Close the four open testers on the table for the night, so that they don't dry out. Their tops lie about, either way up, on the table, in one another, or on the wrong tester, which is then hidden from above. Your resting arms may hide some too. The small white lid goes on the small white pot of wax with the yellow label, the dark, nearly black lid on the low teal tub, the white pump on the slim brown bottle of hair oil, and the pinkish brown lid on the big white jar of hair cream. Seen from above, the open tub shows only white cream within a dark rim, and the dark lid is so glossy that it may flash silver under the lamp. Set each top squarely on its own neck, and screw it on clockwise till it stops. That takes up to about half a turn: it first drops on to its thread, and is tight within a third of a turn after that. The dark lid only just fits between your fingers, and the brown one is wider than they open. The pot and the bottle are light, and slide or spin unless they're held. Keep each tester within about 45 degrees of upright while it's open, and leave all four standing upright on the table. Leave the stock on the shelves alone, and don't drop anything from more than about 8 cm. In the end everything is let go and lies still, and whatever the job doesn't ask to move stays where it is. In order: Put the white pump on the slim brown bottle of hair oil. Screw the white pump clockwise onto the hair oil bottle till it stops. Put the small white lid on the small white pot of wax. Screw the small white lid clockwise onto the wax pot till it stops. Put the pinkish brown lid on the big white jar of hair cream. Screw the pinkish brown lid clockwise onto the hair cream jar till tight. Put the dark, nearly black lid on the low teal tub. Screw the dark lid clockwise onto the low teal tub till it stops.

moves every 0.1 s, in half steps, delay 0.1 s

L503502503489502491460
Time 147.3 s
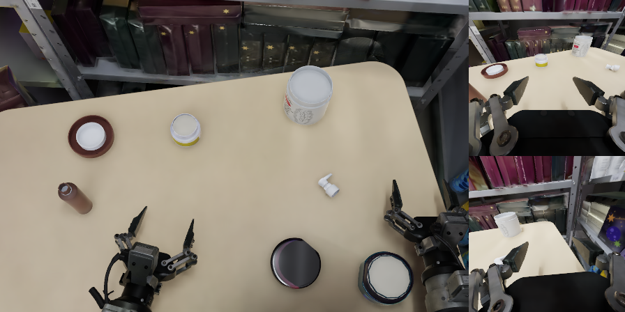C569 R585708320500527596600498501089e584682155 L472709306525530592596501474088e431652155

L504504507475502480460
L504494513475502478461e454508526
L506490515475504480479e455514530
L506494513475504480491
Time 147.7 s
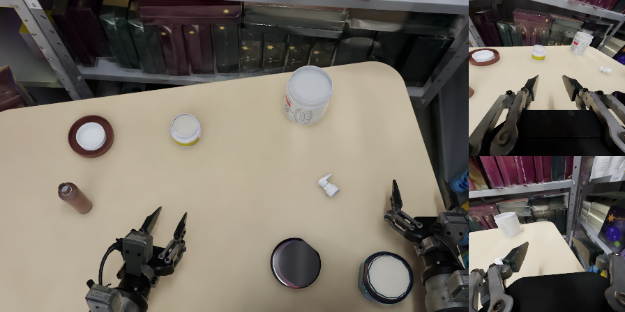C569 R585708320500527596600498501089e584682155 L474712306532544584595480474044e426654158

L505490515477504478500
L505494515475504478500
L501494516475502480500
L505494517476500482500
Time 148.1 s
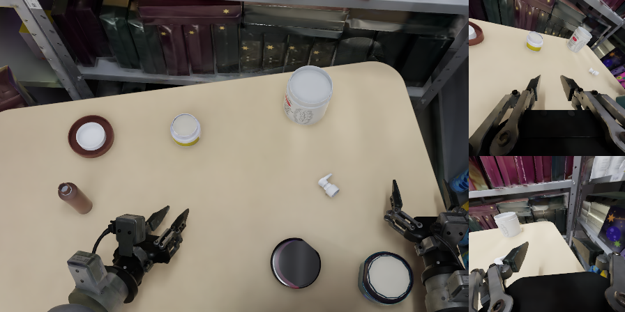C569 R585708320500527596600498501089e584682155 L476713307543554573588458479042e420661165

L508494519474500483500e447530562
L516494520474500483500e440530572
L520500517473500485500
L529496521472498483500
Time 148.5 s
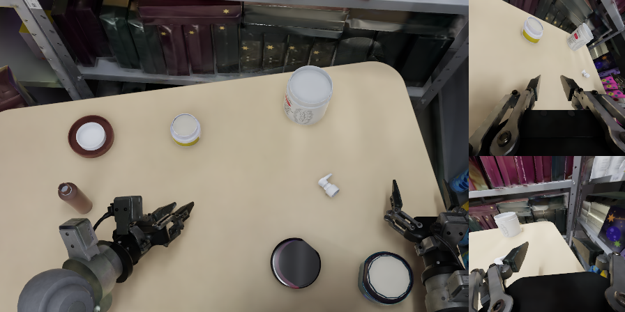C569 R585708320500527596600498501089e584682155 L479712310550562561581443491042e412668179

L537496520471498486500e431516604
L546496520469496488500e444522613
L552494522470494490500
L559492524470494490500
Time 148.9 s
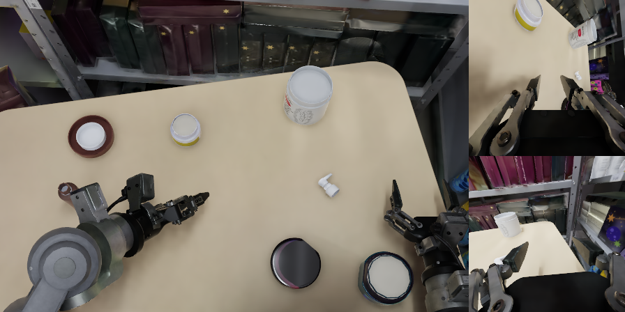C569 R585708320500527596600498501089e584682155 L487712313554568549576435507042e402672197

L564492525470494490500e464510644
L567496522469494495500e476508649
L568502517468494499500
L550498512483496499500
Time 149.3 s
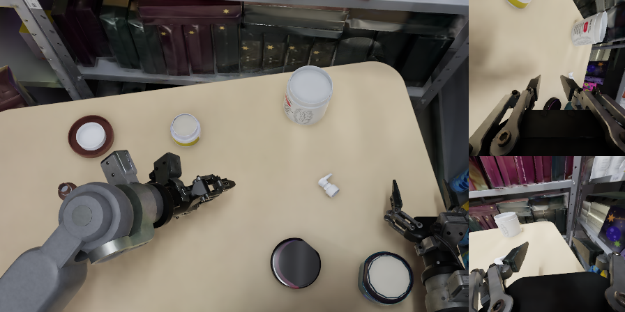C569 R585708320500527596600498501089e584682155 L500712316556575534571435527042e399677223

L550500512485498500500
L561508509475496501500e536520606
L560500511479496500500e523504599
L555506511481496506500
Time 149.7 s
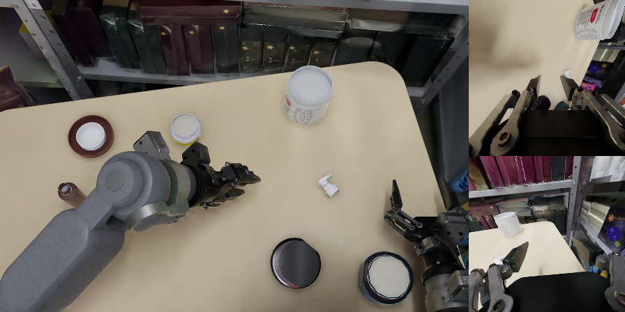C569 R585708320500527596600498501089e584682155 L511713318555580524570440539042e406683242

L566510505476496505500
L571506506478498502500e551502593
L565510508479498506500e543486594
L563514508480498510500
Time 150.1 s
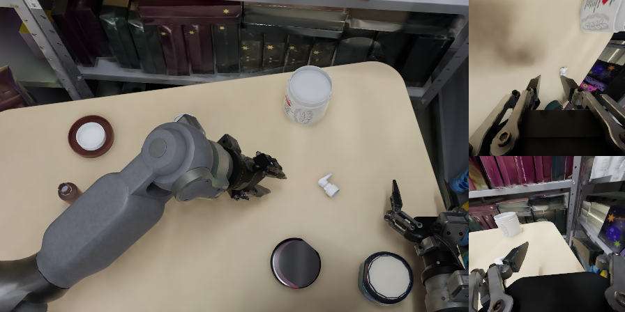C569 R585708320500527596600498501089e584682155 L523714318552585513570450550042e416685260

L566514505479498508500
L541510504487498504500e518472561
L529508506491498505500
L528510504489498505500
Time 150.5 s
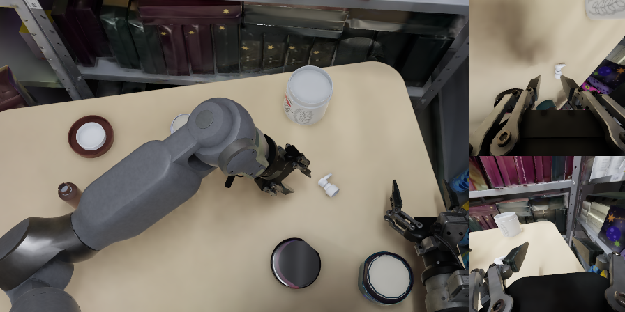C569 R585708320500527596600498501089e584682155 L534717319547588503571460557042e425681276

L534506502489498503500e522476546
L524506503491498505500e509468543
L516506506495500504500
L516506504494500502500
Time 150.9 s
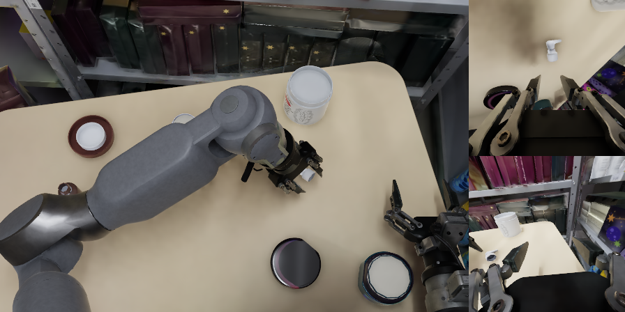C569 R585708320500527596600498501089e584682155 L540718319546589498572465560042e428678282

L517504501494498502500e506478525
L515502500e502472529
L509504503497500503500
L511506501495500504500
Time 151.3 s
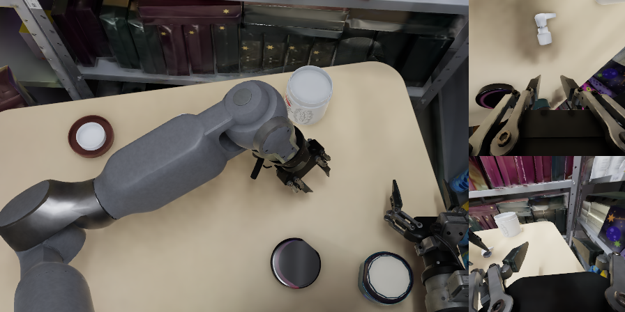C569 R585708320500527596600498501089e584682155 L543718319545589495572468562042e430675287

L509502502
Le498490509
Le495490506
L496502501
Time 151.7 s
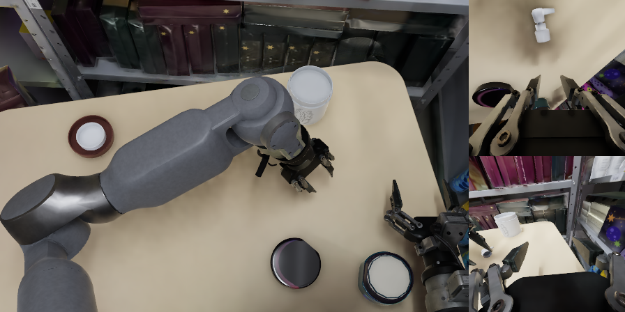C569 R585708320500527596600498501089e584682155 L544718319544590493572469562042e431674288

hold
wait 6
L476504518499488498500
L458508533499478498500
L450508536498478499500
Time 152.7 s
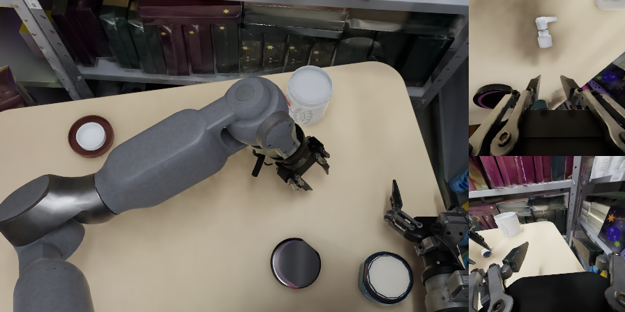C569 R585708320500527596600498501089e584682155 L539720323545589497566470568042e428673287

L474502518499488498500
L480502516499490498500
L480502516499490498500
L475502520500488500500
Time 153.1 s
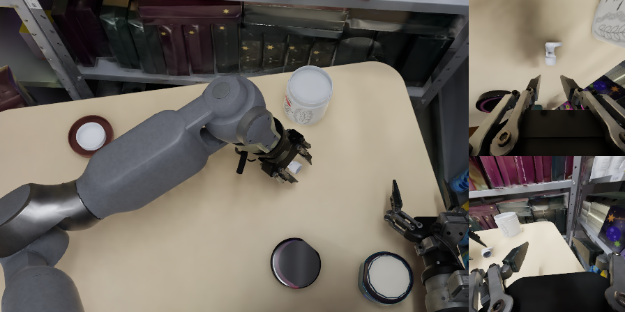C569 R585708320500527596600498501089e584682155 L535720326546589499561469573042e424673284

L481502514500490500500
L486500510499492498500
L488500510499494498500
L488500510500494500500
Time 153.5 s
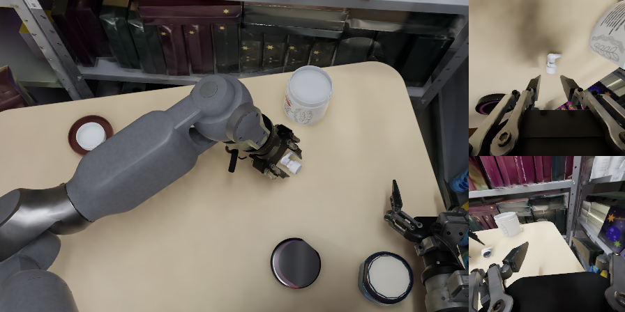C569 R585708320500527596600498501089e584682155 L531721329546589502556470577042e421673282

L488502510500494500500
L488502510499494498500
L492500509
L495500506
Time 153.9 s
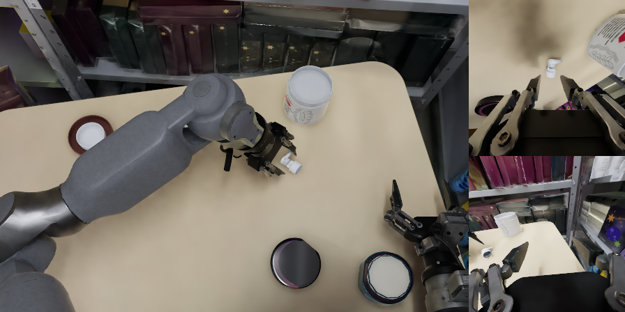C569 R585708320500527596600498501089e584682155 L529721331546589503553470579042e420673281

L499498502
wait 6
L506512500
L511522501501502502500
L513526500
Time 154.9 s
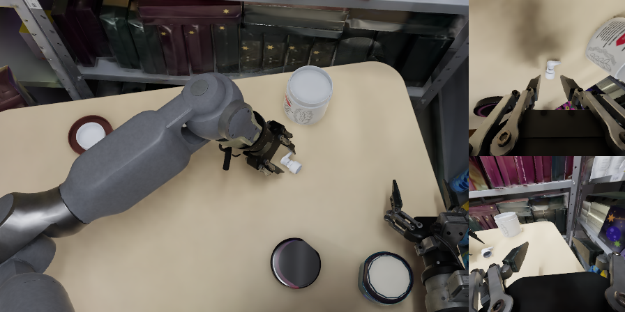C569 R585708320500527596600498501089e584682155 L529722332546589504552469579042e420674281

L512520498
L508514500
L508514500
L509516502
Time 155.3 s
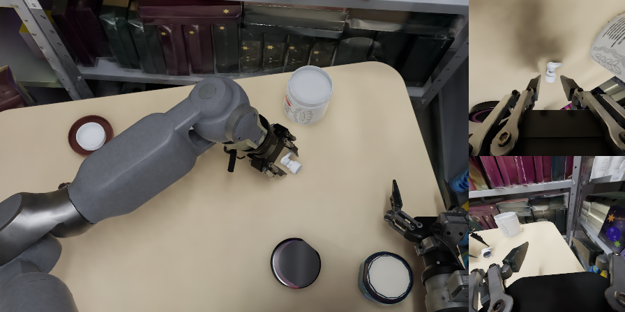C569 R585708320500527596600498501089e584682155 L531726332546589504553470579042e421675281

L510516499
L510516499
L506510498
L503506497
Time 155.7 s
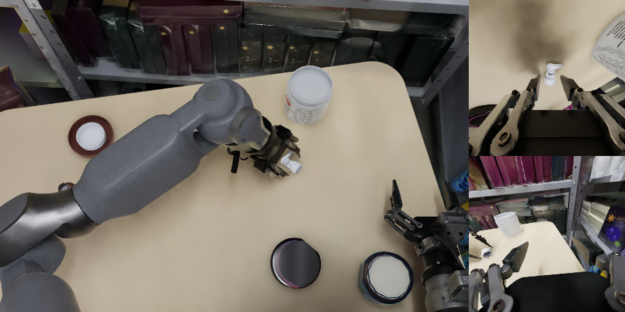C569 R585708320500527596600498501089e584682155 L532728332546589503553470579042e422676281

L502502499
hold
L502502499501500502468
L502502499501500502468
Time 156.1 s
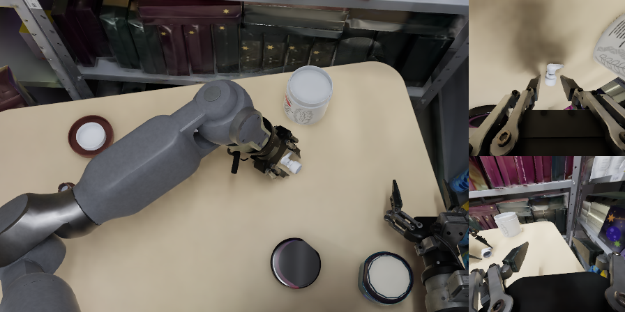C569 R585708320500527596600498501089e584682155 L532729332545589504553470579033e423676281

L504500499500500500477
L500500500500500500488
L500500500500500500488
L500500500500500500488
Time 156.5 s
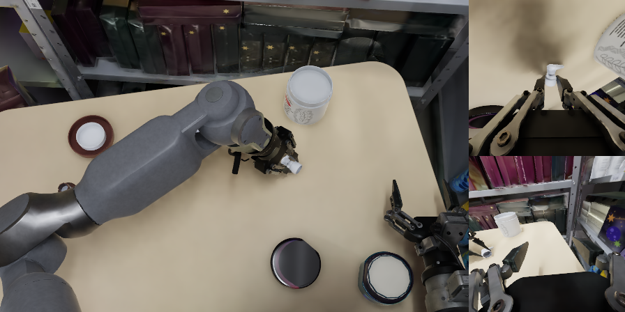C569 R585708320500527596600498501089e584682155 L532728332545589504553470579023e423676281

L498472501504500499490
L496444499506498500490
Re530492502 L484446503518492499490
Re538490501 L473468506531490499490
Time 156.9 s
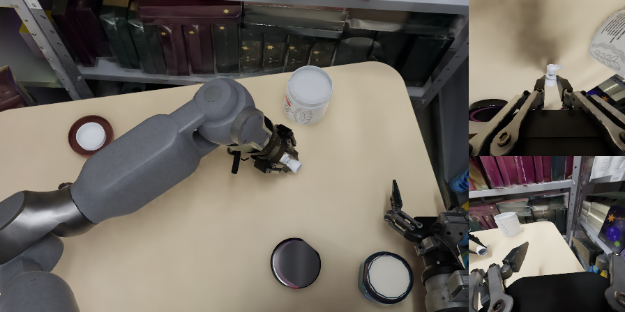C569 R586708320500526596600499500089e585682155 L531721333545589511551465579023e419674279

R496500499 L464488492534488500490
L469490486535488498490
L470492482535490498490
Re528492502 L468494483534490500490
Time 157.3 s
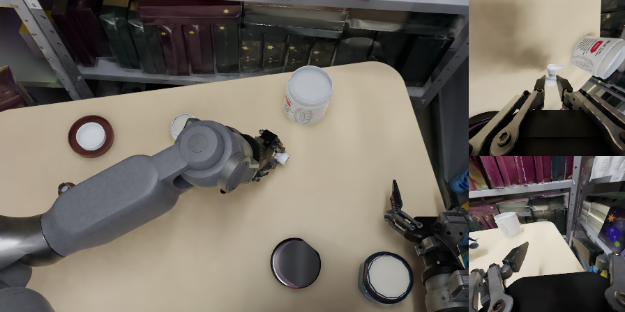C569 R585708320500527596600498501089e589681155 L523719334543582538543444571023e410674270

R470500498498490501477e539490505 L472492483527492500490e473514437
R437500498496480499477 L474494483521494502490e482518439
R424498498496478499483 L474492489521492500490
R454496501498486499494 L486494494512494498490
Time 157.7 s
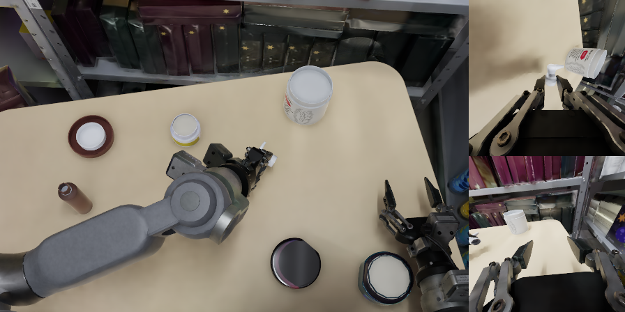C569 R577708319492529595600498509069e593680156 L518717333539574554540433563023e405675260

R454496501498486499500 L483494491511496503490
R439496499496480499500 L470486498520494504490e491514448
R425494499496476501500 L468490491520496504490e490520430
R456494501498488501500 L483496491511496501490
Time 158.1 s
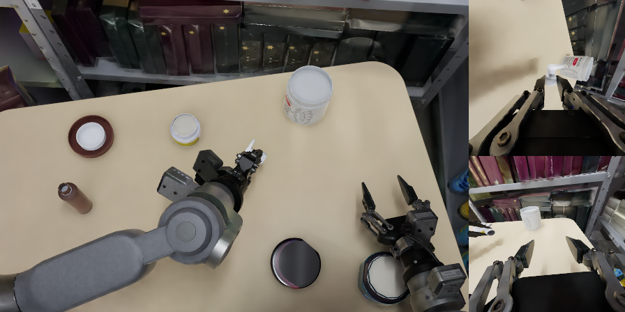C569 R566708319480531593597498522067e597681158 L512715333535567565539426555023e402676253

R456496501498488499500 L478490496511496503490
R439498499498480499500 L467482501518496505490
R425494499498476499500 L460484493521496506490e490506432
R456498501498488499500 L477492492512498505490e507524433
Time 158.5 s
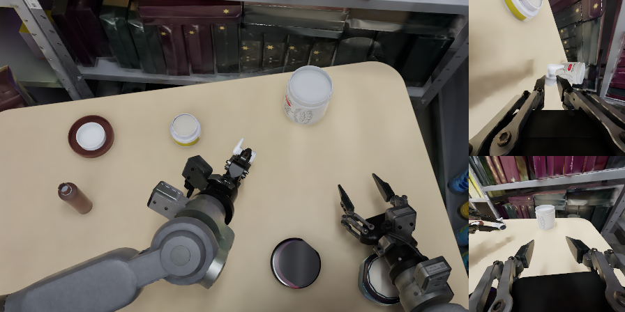C569 R552708318467534588593498536067e601683163 L506711334531558575541421545023e399676244

R454496501498486501500 L474492491509496503490
R439498499496480501500 L461478501517494507490
R429496498496478499500 L453478497520496511490e487490443
R456498501499488498500 L474488495512498507490e505508440
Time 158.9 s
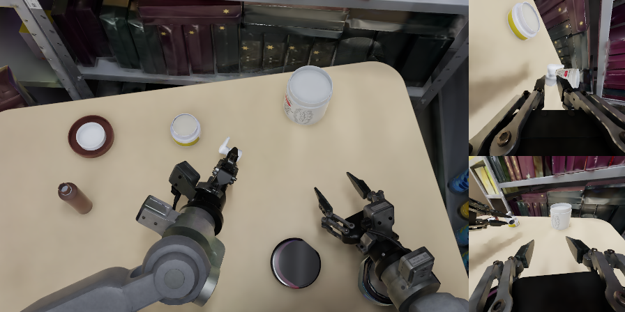C569 R542707318458536583589499546067e604685168 L500708334526552581543418539023e398676235

R454496501500486500500 L469490495508496506490
R439500497498482501500 L456474501516496510490
R429500500498478501500 L446468501521498515490e483476444
R456502501498486501500e522508537 L468484499511498509490e505500440
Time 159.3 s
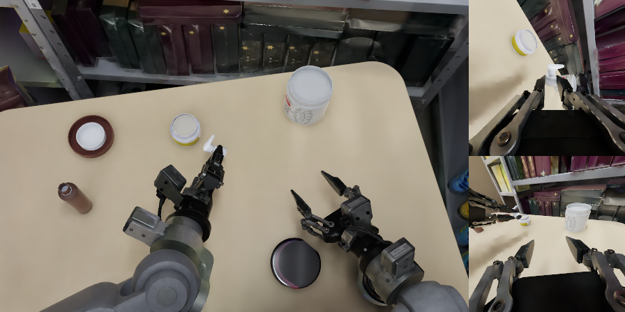C569 R531707317448537577583500556067e605688174 L492704334521545587548418531023e396674226

R459502502498488501500 L463486496509496508490
R441504497498482501500 L450470500516498512490
R426502497499478502500 L440466501520498517490e483464449
R459500502500488500500 L465480500512498511490e508496443
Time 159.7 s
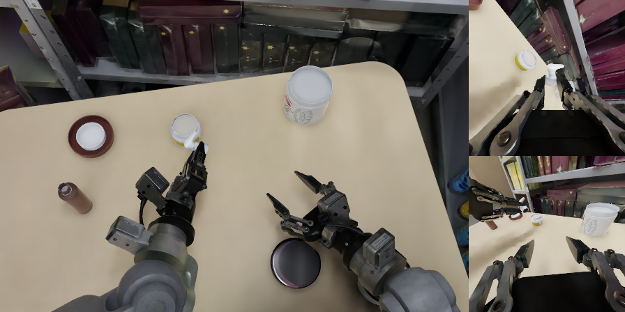C569 R517707316437537568574502567067e607691183 L482698334516535592556420521023e393669217

R457500502501488502500 L463486496509496508490
R439502499499484502500 L450470500515496514490
R425502499499480504500e504516561 L441468499516496518490e490464453
R454498501501488504500e509506545 L466480498509500510490e511494445
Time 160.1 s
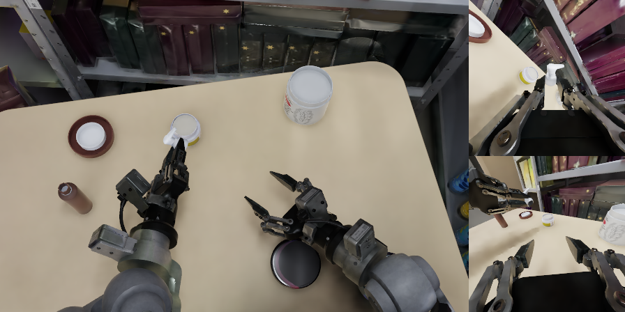C569 R508707316431537562567503574067e607694190 L474695334511529595561423517023e391664211

R456502501501488502500 L463488494507498510490
R443506496501484502500 L453480495511496517490
R427504499499480504500 L448478493512496519490e499470456
R454502501499488502500 L467488495505498511490e516494449
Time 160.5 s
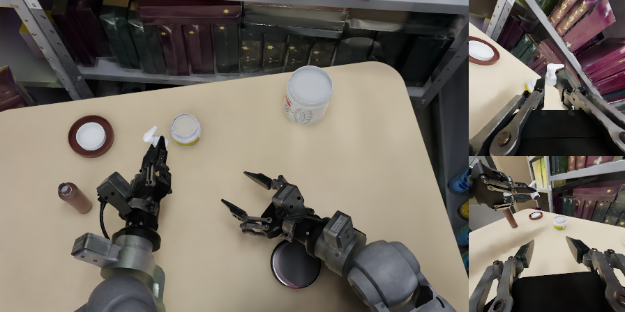C569 R497708315423535554558504581067e606696199 L466691333507523597569428512023e391660202

R455500503501490502500 L465492494503496511490
R439504497501486504500 L458482492508498519490
R424502498502482506500e485510561 L450484488509498522490e505468455
R454502501501490502500e497504545 L471490492506498513490e521494452
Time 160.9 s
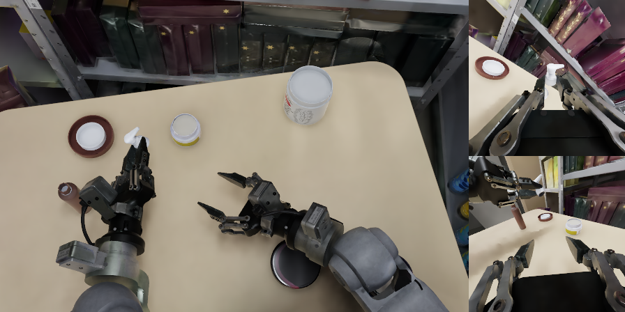C569 R485708314417533546550505587067e603699207 L458688331504519598576436510023e392656195

R454504501501490502500 L467498489502496512490
R439504497501488504500 L461494487504498520490
R424504498503484503500 L453494483502496522490e510470457
R454502499501490502500 L472496490500498515490e520490461
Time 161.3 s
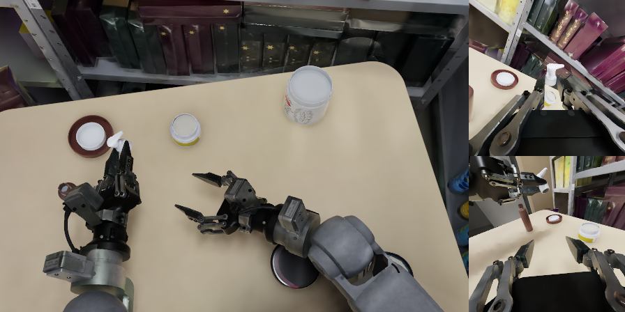C569 R474709313413531538541505591067e600700216 L451687329500516599583445509023e393651188

R454504501501492502500 L471498488500498513490
R439506497503490503500 L465496481500498521490
R424504496503488503500e472502552 L458502477499496523490
R456504499501494502500e492496542 L475500487500496513490e515488473
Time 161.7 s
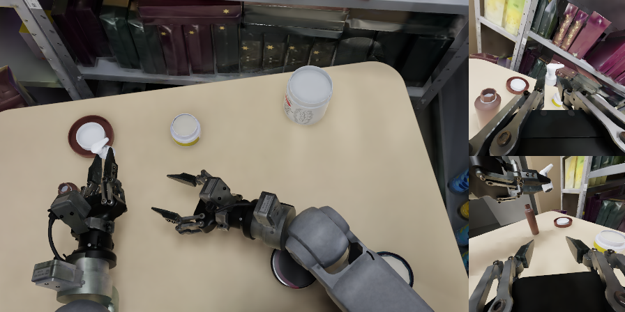C569 R462710312410529532534504594067e594701223 L444687326496516599589457511023e395647181

R456504501502494501500 L475504485498496515490e518490470
R441508497505492503500 L467504479496496522490
R423506494503490503500 L460508472495494525490
R453506497501494502500e485494540 L478502483498496513490
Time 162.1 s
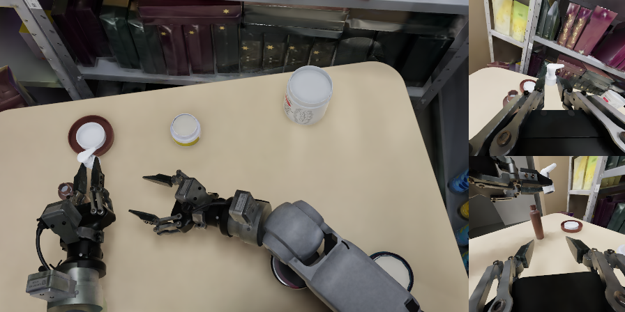C569 R449711311407527526528502596067e589701231 L437688321490517598595472515023e398643176

R454504499502494501500e488492545 L478506483496498514490
R450510500504492501500 L471504479497498520490
R445508498502492501500 L468506478497496518490
R454506499502494501500 L474506483496496516490
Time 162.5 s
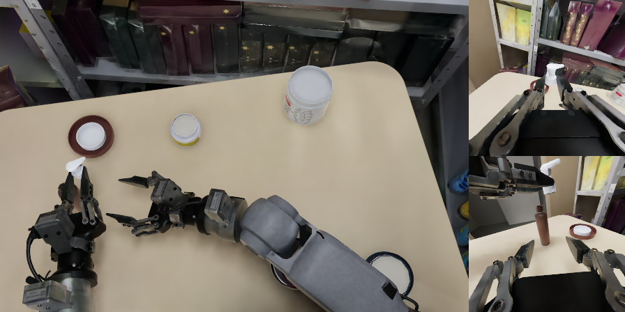C569 R441712311406525522523501597067e585701237 L433689318487518598597481517023e399639173

R473504502e495490533 L484504490497498509490
R490502501e511488530 L482504489497498509490
R501504504 L480502487498496513490
R507508504 L480504487498496513490e512496486
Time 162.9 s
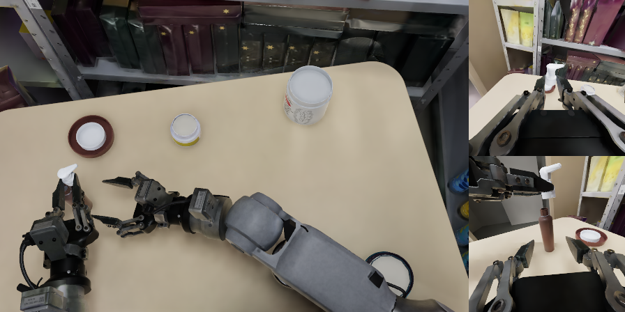C569 R435711310405524520520500598067e583699242 L429689315483519597598489519023e400636171

R506506507 L486506489498498509490
R506506507e518490520 L486504489498498507490
R506504505e520486523 L487502491498498507490
R504506501 L485502492498498509490
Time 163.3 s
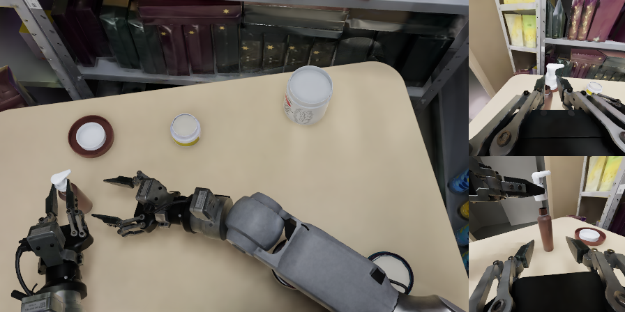C569 R436712310405524520521501598067e584699244 L427690313481519596598496521023e401635169

L487502491498498509490
L490502495
Re508492512 L495500497
Re508492512
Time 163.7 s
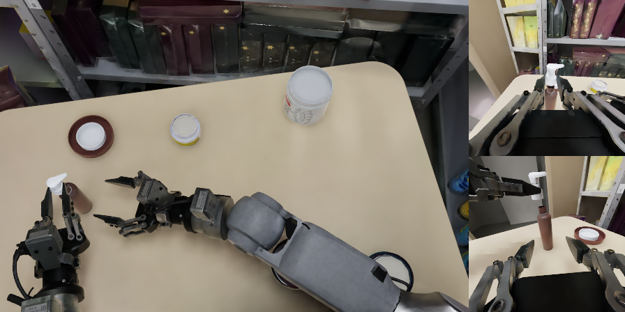C569 R436712310405524520521500598067e585698245 L425691312479519596598500522023e402634168

hold
hold
hold
hold
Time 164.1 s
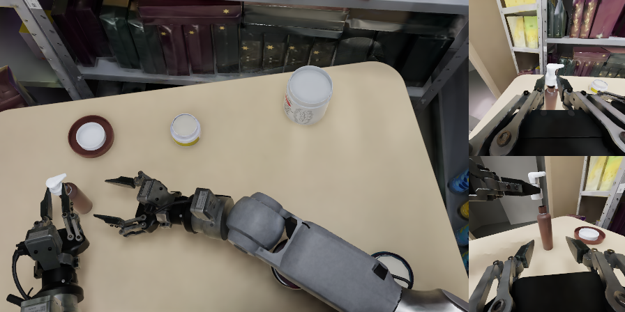C569 R436712310405525520521500598067e586697246 L425691312479519596598500522023e402634168

hold
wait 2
R476502503 L501504504
R456502505 L502506508
R450498500 L504506507
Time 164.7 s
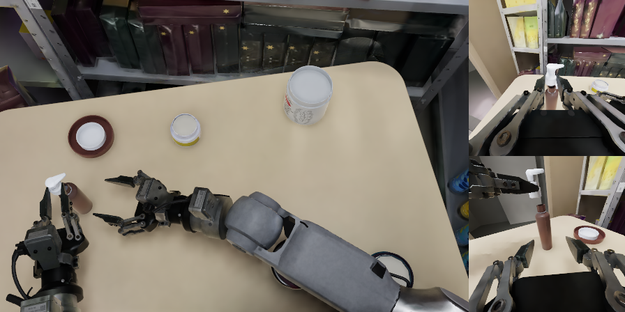C569 R434713311405525521522500598067e585697248 L424691312478519596598500522023e402635169

R458496500e473492527 L506504507
R465498502e482488530 L506506507
R469498501 L506506507
R472496498 L506504505
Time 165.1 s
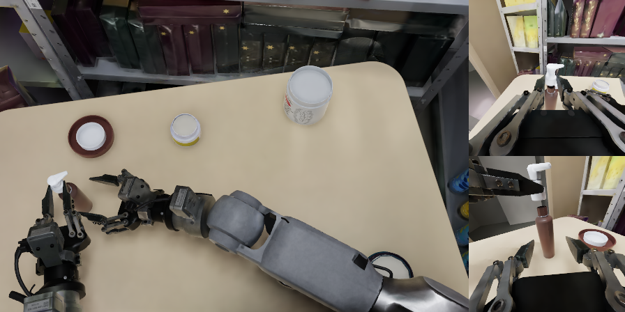C569 R427714312405525521522500598067e580696252 L425692313478519596598500522023e402637169

R477496499 L504504505
R477496499 L503502503
R479496500e491488526
R479496500e492484529
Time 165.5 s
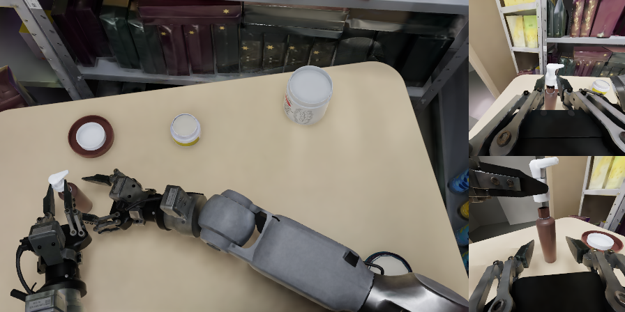C569 R424714312405525521522501598067e577695253 L425692314478518596598500522023e402638170

R481498499
R487498498500498500460
R491494497500498500460
R493494496500498500463
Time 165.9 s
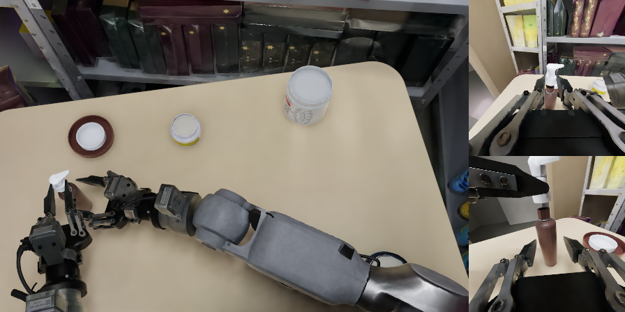C569 R422714313405525521521500598048e576694256 L425692314479519596598500522023e401638170

R493496496501500502482
R492496494501500502487
R492496494498498501487
R494496495500498500487
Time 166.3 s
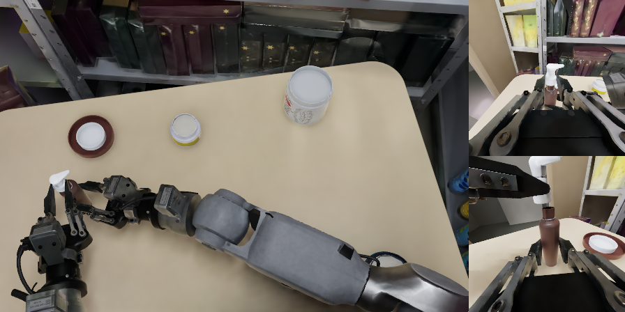C569 R421714312405525520521501598034e576694257 L425692314479519596598500522023e401638170

R498496501
R499496502
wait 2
L499504504
L496510507
L495516506
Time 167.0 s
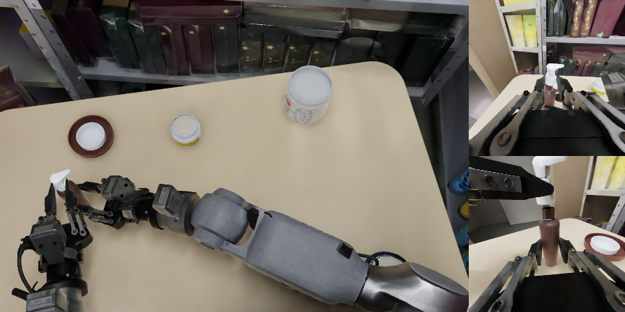C569 R421714312405525520521500598034e576693257 L425693315479519596598500522023e401639170

L498518501
Re509488516 L500518500
Re510486520 L499520498
L501516498
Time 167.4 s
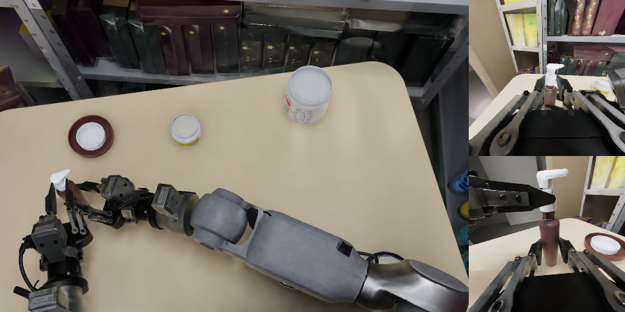C569 R421714312405525520521500598034e576693258 L424695315478518596598500522023e401641171

R503504497 L503514497
L501518498
L501516498
R499496498e508486521 L499512496498518501490
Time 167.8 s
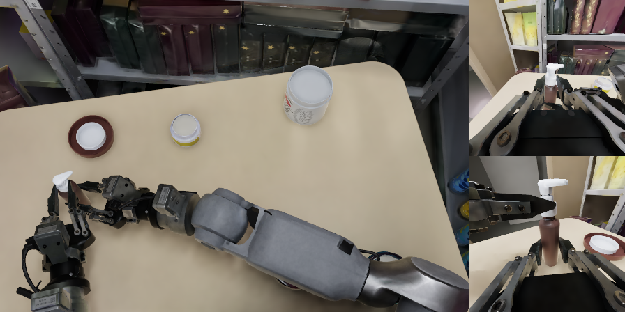C569 R421714313405525520521500598034e577692259 L425697315479518596598500522023e400641172

R499496496e509484522 L501512496498534501490
R496498495 L498514494497540503490
R496496495 L496514493497540503490
R496496495 L496514493495542506490e490450507
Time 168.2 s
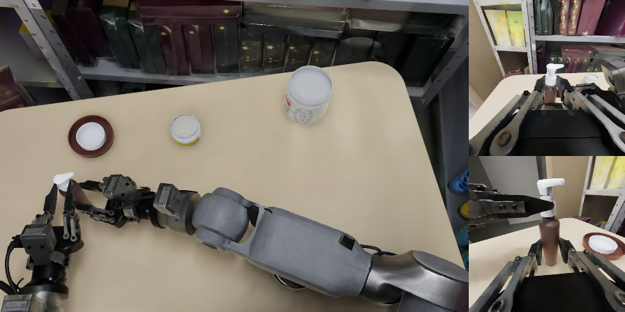C569 R422714313405525520521500598034e578690261 L426697316501516599600498500023e395629176

R496498495 L496514493495542506490e499472498
R496498495 L494512493497540505490
R496496495e506486519 L494512493497540505490
R497496497e506484521 L494514493497540505490e489506518
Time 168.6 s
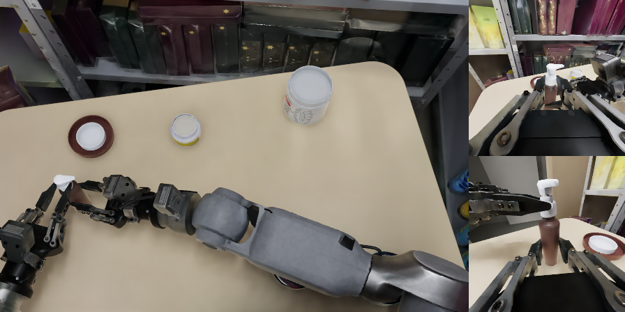C569 R421714313405525520521500598034e578690262 L427697315533517593594499467023e391622179

R497498497 L494514493497540505490e495526510
L493512496497522503490
L493514498497506503490
L495512497
